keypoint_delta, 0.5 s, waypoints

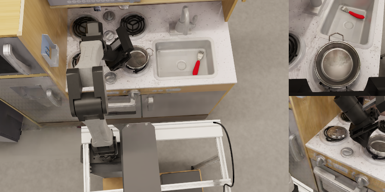R -92 1083 483, 61 76 23, 36 -1 -93, 33. Camera 1128, 0 95 30, 100 0 0

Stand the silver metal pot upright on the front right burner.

R500499502505499488494499515
